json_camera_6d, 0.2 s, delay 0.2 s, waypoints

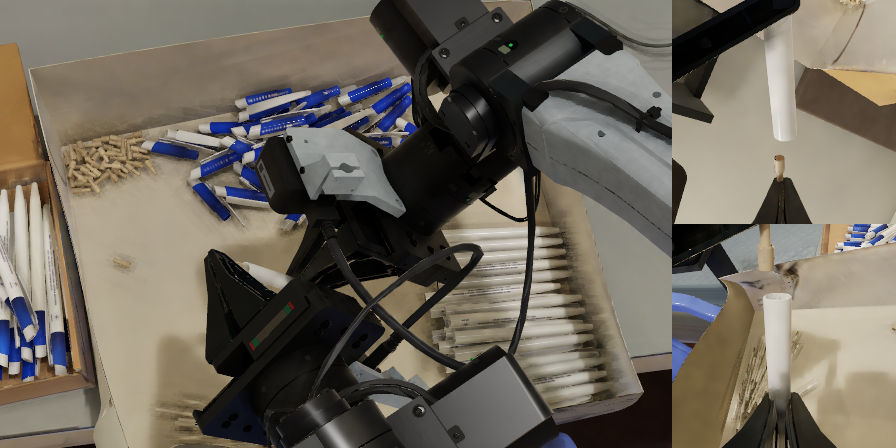R -19 36 738, -71 59 38, -36 -77 52, 8. L -65 28 668, -49 -67 56, -67 70 24, 1. Camera 856, 0 -29 -96
{"right": {"position": [-0.019, 0.036, 0.738], "rotation": [-0.603, -0.233, -0.763, -0.360, -0.774, 0.521], "gripper": 0.008}, "left": {"position": [-0.065, 0.028, 0.668], "rotation": [0.554, 0.262, 0.790, -0.673, 0.699, 0.241], "gripper": 0.001}}

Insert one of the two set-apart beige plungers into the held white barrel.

{"right": {"position": [-0.020, 0.034, 0.733], "rotation": [-0.597, -0.232, -0.768, -0.361, -0.777, 0.515], "gripper": 0.000}, "left": {"position": [-0.065, 0.026, 0.665], "rotation": [0.567, 0.248, 0.785, -0.662, 0.704, 0.256], "gripper": 0.000}}
